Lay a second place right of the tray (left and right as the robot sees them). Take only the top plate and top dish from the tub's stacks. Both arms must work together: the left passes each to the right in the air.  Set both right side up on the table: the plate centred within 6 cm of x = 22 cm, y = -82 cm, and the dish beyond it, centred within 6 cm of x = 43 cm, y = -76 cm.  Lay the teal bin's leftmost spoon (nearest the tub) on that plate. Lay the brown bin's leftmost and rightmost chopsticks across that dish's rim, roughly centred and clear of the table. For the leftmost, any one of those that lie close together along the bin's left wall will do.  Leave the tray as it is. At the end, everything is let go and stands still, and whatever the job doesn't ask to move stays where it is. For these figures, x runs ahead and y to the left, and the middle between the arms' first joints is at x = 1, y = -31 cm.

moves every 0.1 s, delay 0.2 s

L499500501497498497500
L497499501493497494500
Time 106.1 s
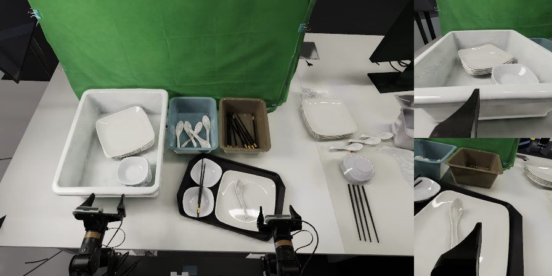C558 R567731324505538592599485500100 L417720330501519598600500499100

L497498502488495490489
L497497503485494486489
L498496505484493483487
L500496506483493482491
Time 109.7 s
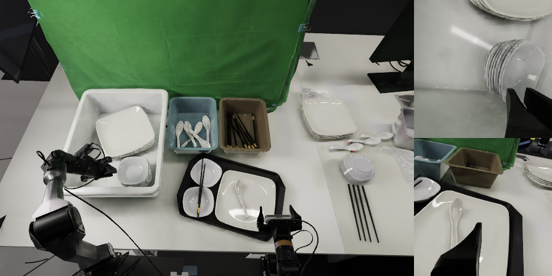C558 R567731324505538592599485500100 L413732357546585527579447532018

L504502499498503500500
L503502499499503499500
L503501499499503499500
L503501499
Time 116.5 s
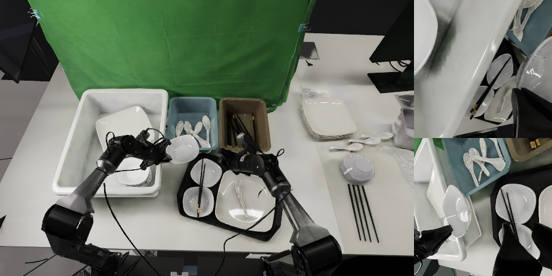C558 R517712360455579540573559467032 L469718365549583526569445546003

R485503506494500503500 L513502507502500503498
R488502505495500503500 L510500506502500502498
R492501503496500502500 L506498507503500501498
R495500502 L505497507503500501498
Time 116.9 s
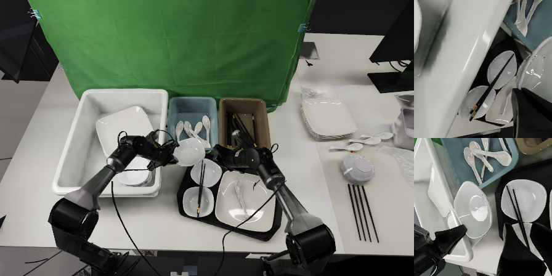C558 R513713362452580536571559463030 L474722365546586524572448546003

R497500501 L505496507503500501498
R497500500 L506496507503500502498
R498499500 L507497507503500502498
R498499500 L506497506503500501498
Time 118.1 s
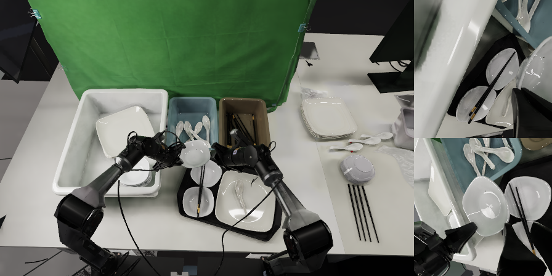C558 R512713362451580534571559461030 L478723365544587523574450545003

L499498502
hold
hold
hold
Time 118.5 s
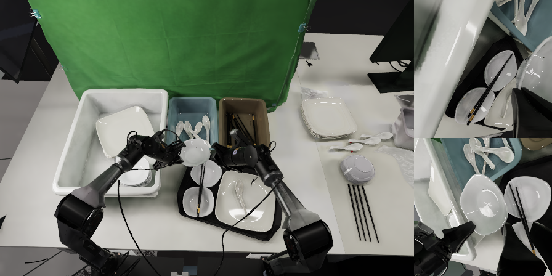C558 R512713362451580534571559461030 L478722366544587525574450545003

R495504502499502503500
R491507505498504506500
R487511508497505507494
R486514509497505506494
R490512506498504504500
R493511505500503503500
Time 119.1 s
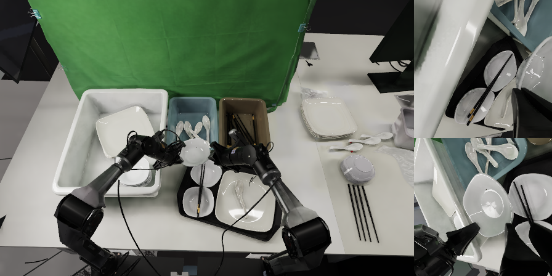C558 R508715364447578533565562457025 L478722366544587525574450545003

R495511505
R495511505
R496509504
R497509504
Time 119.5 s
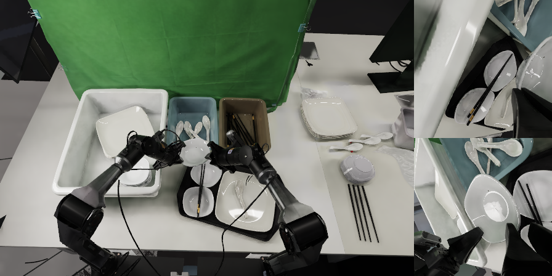C558 R505718366446577534562564454025 L478722366544587525574450545003

R497509504
R496510504
R496509503
R498507502
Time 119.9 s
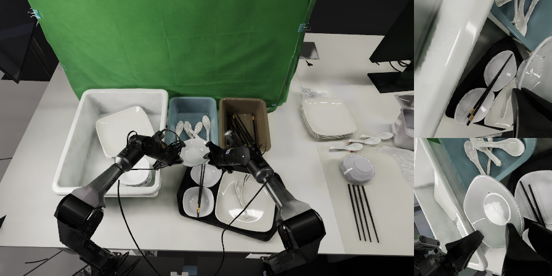C558 R504720367446577534562564454025 L478722366544587525574450545003

R500505502
R501504501
R501503501
R501503501
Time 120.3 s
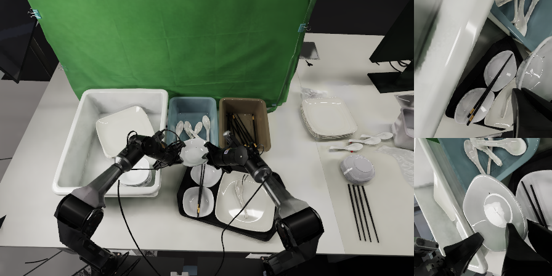C558 R503721367446577534562564454025 L478722366544587525574450545003

R502503501
R501503500
hold
hold
hold
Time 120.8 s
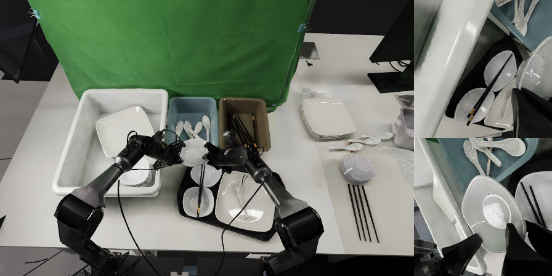C558 R503722367446577535562564455025 L478722366544587525574450545003

R500499500499500500475
R500499500499500500475
R500499500499500500490
hold
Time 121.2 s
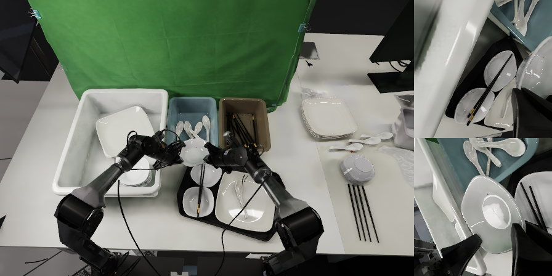C558 R503722367446577535562564455005 L478722366544587525574450545003

hold
hold
hold
hold
hold
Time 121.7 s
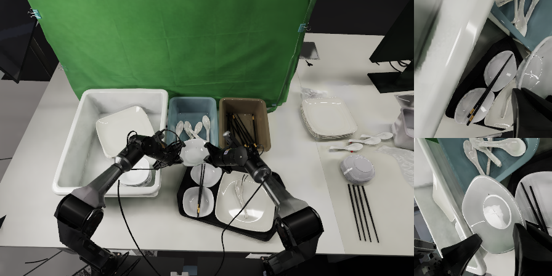C558 R503722367446577534562564455004 L478722366544587525574450545003

hold
L500500500500500500520
L500500500500500500520
L500500500500500500513
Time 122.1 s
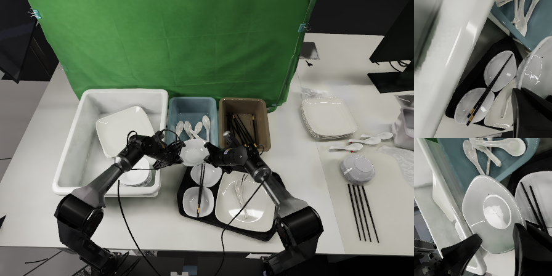C558 R503722367446577533562563454004 L478722367544586525574450545009

R501499502
R500499502
R500499502
R501499502
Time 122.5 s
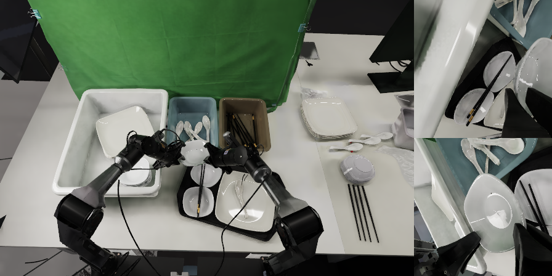C558 R503722367446577533562563454004 L478722367544586525574450545022

R501499502
hold
L495491496
L489480493
L476473493500498499500
L463471495500496498500
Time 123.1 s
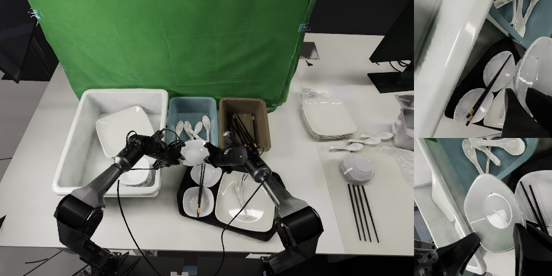C558 R503722367446577534562564454004 L478720366544586526574449544022

R507501504500502500497 L448481503500490495500
R514501508500504500497 L440489508501487492500
R529503515500509500497 L435496508502484491500
R540505519499513500497 L434498507504483491500
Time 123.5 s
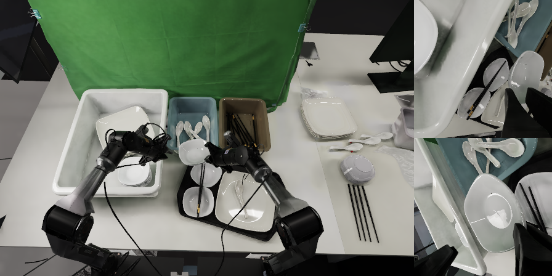C558 R505722369447577535562564454004 L461711369545583533565444551022

R551505522499516500497 L434497505506481491500
R557504522499518500497 L434496504508480492500
R562503520499519500497 L437499503508479493500
R563503517500520500497 L441502502507479495500
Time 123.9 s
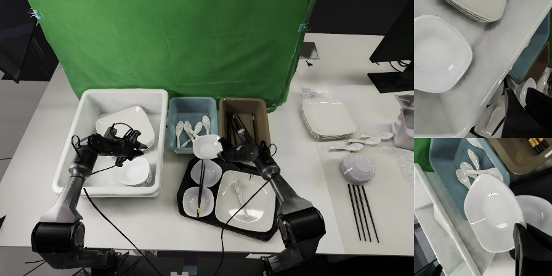C558 R522724376454578543554562443004 L438710371543577548546436561022

R565503513500520500497 L447508504504478497500
R566503510500520501497 L452513505502477498500
R566503506499520501497 L457518509499476498500
R566502502499520501497 L461521511497475498500
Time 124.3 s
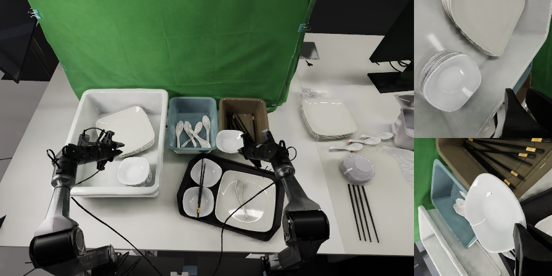C558 R544726381466579551540562432004 L418712373531572562528431566022

R565502498500520501497 L464525514497475499494
R565502495500520501497 L464531515497475499494
R565502491500520501497 L473537513497480500495
R564502488500520501497 L481541510498486500500
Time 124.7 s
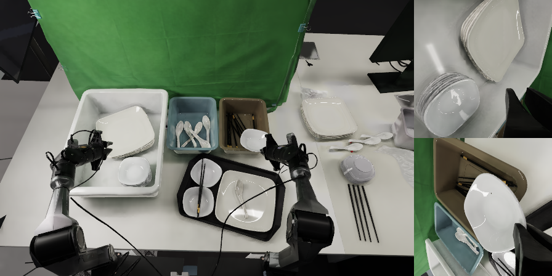C558 R568728381479579557524561424004 L406717377513572568508431572017

R562504485500519501497 L492541506498493500500
R559506483500519501497 L497540504498498500500
R552513484500516502497 L501536503
R546520485500513502497 L503534503
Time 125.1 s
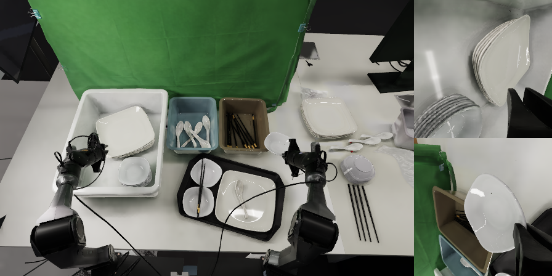C558 R590730376493580560506560420004 L400728380504573568499432573015

R535531491500508502497 L503525501
R526541495500504502497 L503516500
R516538498 L503510499
R511531499 L503509499
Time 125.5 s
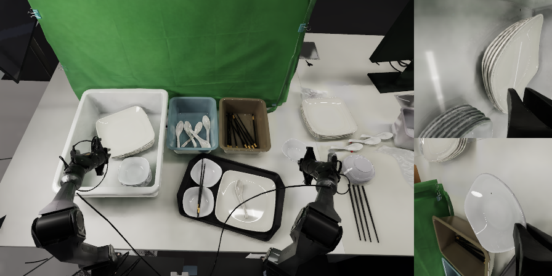C558 R604738372499580561497561420004 L400734380504573569499431573015

R505517500 L503509499
R501509500 L503509498
R498504500 L503507498
R497504500 L502504499
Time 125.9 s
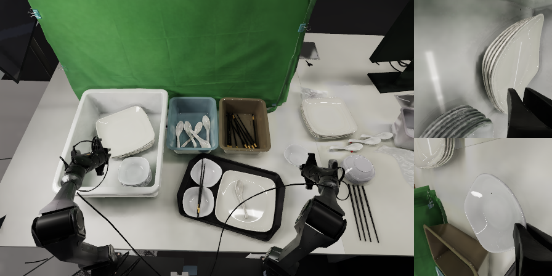C558 R607744372499579561497561421004 L401735380504573568499432573015

R497504499 L501502500
R497504499
R498503499
R498502500
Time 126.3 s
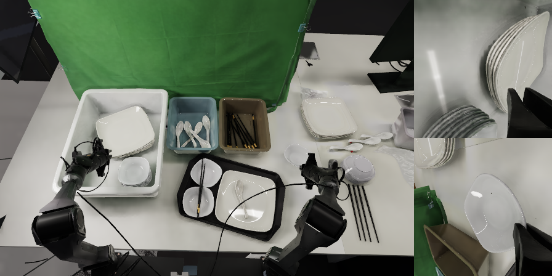C558 R607745372499579561497561421004 L401737380505574567499432574015

R498501500
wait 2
R498505500501499500497
R498509501502498499497
R499514501504497498497
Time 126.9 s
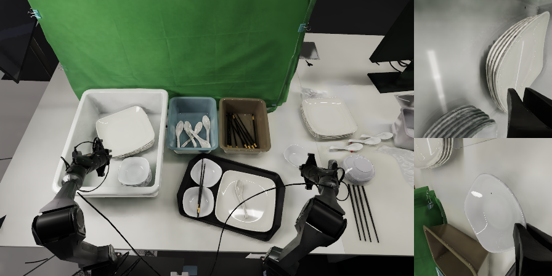C558 R607746372498579561496561421004 L401736380505574568499432574015

R501516501505497497497
R503515501504498496497
R503513501503499497497
R503511501
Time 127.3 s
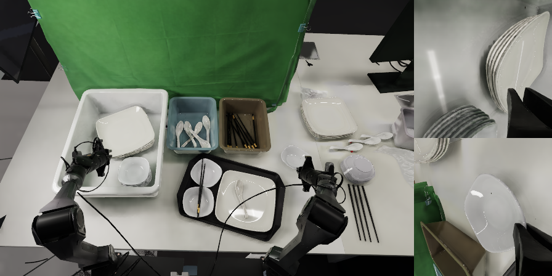C558 R605751372497576565499565424004 L401736380505574568499432574015

R503509500
R502506500
R501503500
R501501500500500499517
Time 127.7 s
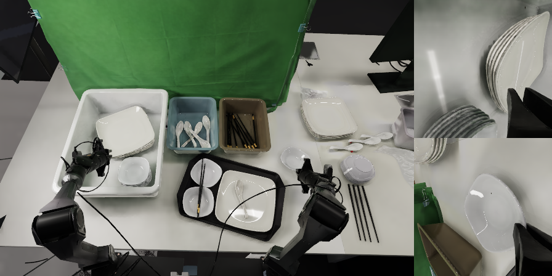C558 R606754372498575566500566425004 L401736380505574568499432574015

R501500500500500499517
R501500499500500499511
hold
hold
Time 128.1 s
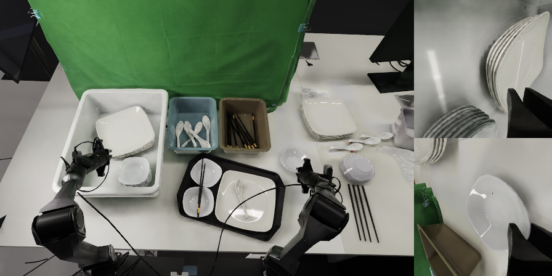C558 R607754372499575566500566425019 L401737380505574568499432574015

hold
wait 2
R500492494
R500485488
R499474483
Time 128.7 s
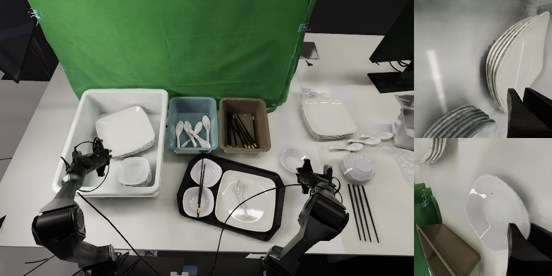C558 R607754371499575566501566425019 L401737380505574568499432574015

R497468481
R493458483500498501506
R490450485499498501506
R490450489
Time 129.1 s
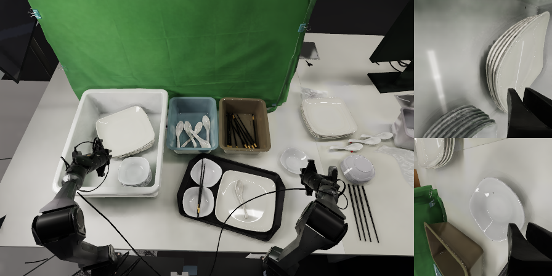C558 R607744366501575566500566425022 L401737380505574568499432574015

R492453492
R495471495
R497485497
R499494499
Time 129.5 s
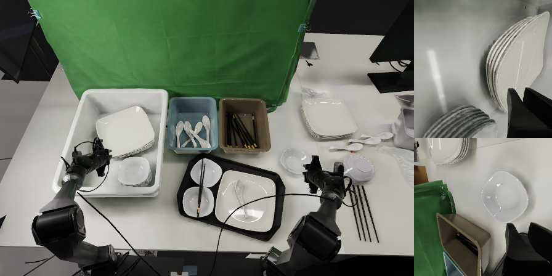C558 R604730363499575566501566425025 L401737380505574568499432574015

R500495501
R500494501
R500494501
R500496501
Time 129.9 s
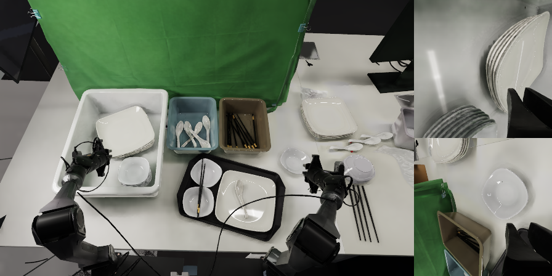C558 R604730363498576565500565424025 L401737380505574568499432574015

R500498500
hold
hold
hold
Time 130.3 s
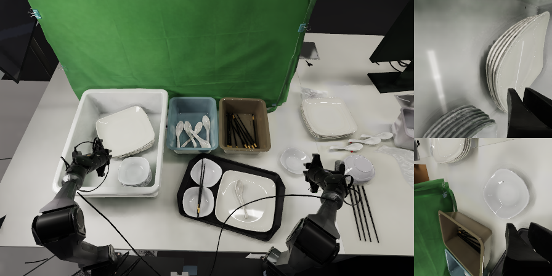C558 R604729363498576565501566424025 L401737380505574568499432574015

hold
L499507501
L498515502
L498520503
L498519503500500501500
L497515502
L498509502
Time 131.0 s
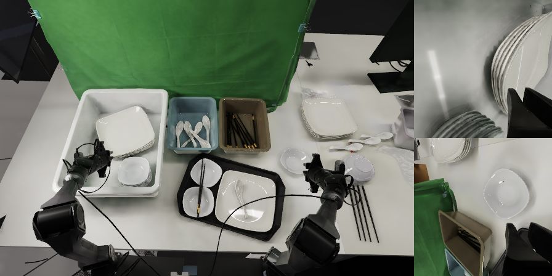C558 R604729363498576565501566424025 L401742381505574567499433574015

L499507502
L499507503
L500508503
L500508504
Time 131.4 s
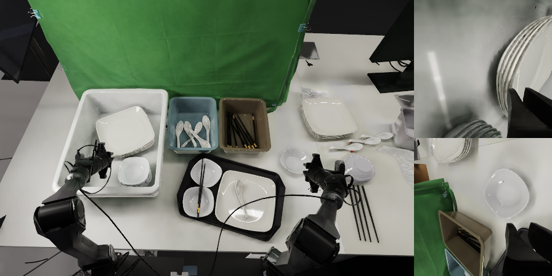C558 R604729363498576566501566424025 L400745382504574568500432574015

L501507505
L501505504
L501502503
L500499503
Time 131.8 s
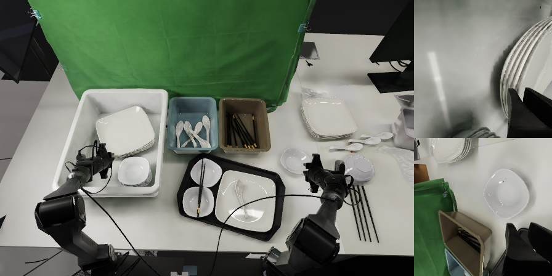C558 R604729363498576566501566424025 L400748383504574567499433574015

L501498502
L501498502
L500498502
L500498502
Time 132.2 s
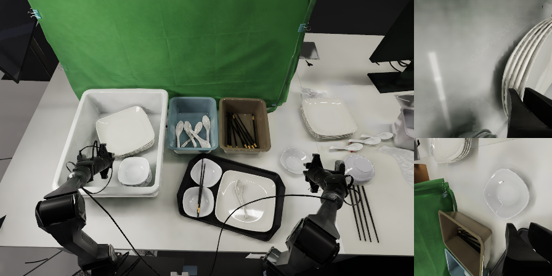C558 R604729363498576566501566424025 L400748383504574567500433574015

L500498502
L500498501
hold
L501499501500500501485
L500500501500500501485
L500500500
hold
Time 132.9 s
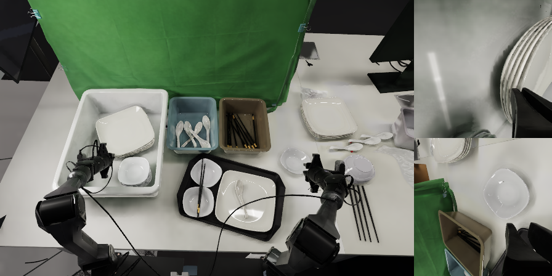C558 R604729363498576566501566424025 L400748383504574568501432574005

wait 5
L500497499
L500493498
L500489496
L501484493
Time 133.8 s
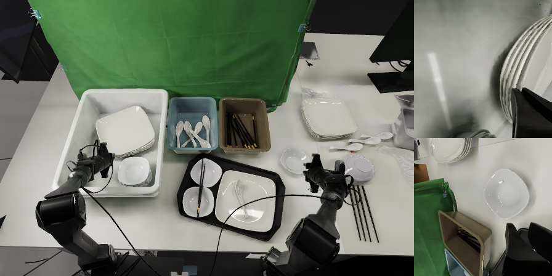C558 R604729363498576565501566424025 L401747383503574567501433574005

L502485489
L503487487
L503490488
L504493489
